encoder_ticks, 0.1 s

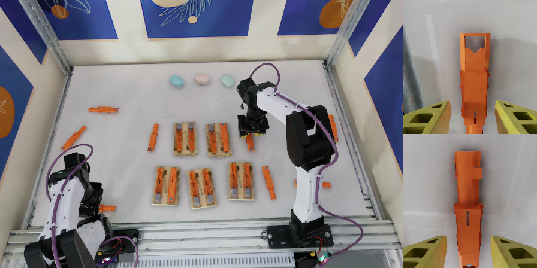R joints 19 117 87 -59 1 16, 364 -187 32, 0 0 -100, 6 -100 0, 36. L joints 18 54 26 -60 -4 -68, 108 355 26, 0 9 -100, 100 -5 0, 35. Camera -178 -4 954, 51 0 -86, -3 -100 -2
2261,3381,3034,1374,2055,2226,36,2254,2664,2348,1362,1999,1272,35

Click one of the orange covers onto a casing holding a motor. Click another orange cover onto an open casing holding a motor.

2260,3394,3021,1401,2055,2227,36,2253,2672,2333,1386,2001,1273,36
